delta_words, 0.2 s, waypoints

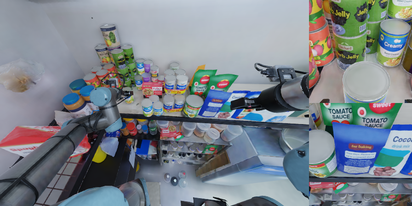R 344 335 260, 6 88 47, 100 -2 -9, 88. L -236 464 522, -2 64 76, 100 0 2, 87. Camera 596, -4 74 67, 100 5 0

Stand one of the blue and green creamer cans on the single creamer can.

L left 3 down 27 away 42 tipaway 0 open 1
